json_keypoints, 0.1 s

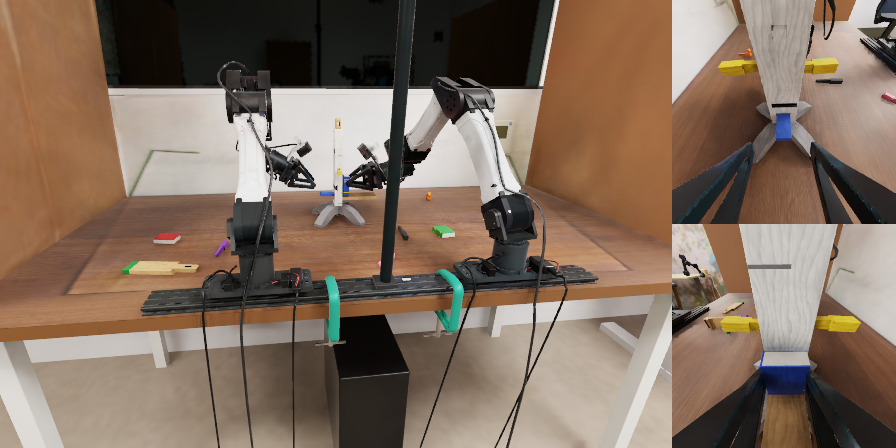R 434 12 117, -1 97 -22, 100 1 1, 40. L 435 126 118, 1 -85 -52, -100 0 -1, 59. Camera -597 174 378, 93 -11 -36, -12 -99 0
{"right": {"points": [434.9, -105.4, 144.3, 404.1, 11.2, 117.2, 463.6, 11.9, 117.6]}, "left": {"points": [434.1, 228.4, 180.8, 395.3, 125.8, 118.1, 474.5, 125.9, 118.9]}}

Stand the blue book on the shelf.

{"right": {"points": [436.0, -103.7, 143.3, 411.6, 13.1, 115.9, 459.7, 13.4, 116.8]}, "left": {"points": [434.1, 228.2, 180.8, 395.4, 125.5, 118.2, 474.5, 125.6, 119.1]}}
